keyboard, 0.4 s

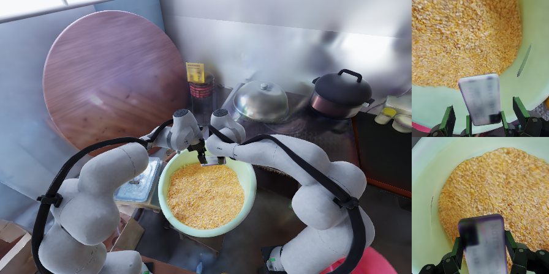R 53 814 593, 1 100 0, 8 0 -100, 66. L -27 788 587, 28 96 2, -7 0 100, 87. Camera 1517, -2 73 69, 100 3 0

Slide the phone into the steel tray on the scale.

R> x41 L> d5 f10 s2
